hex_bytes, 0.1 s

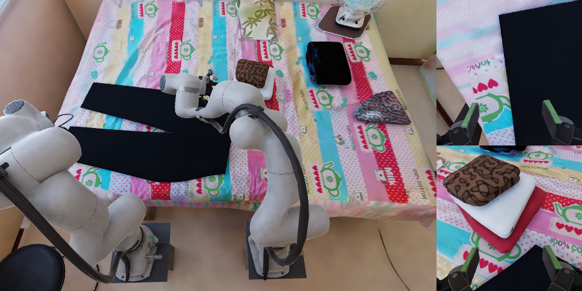R 32 1025 846, 74 57 36, 42 2 -91, 90. L -689 1063 518, -1 100 0, 31 0 95, 90. Camera 1197, 2 89 46, 100 -2 0

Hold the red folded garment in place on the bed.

8068067F480080080001B7FA8047DB800800800039
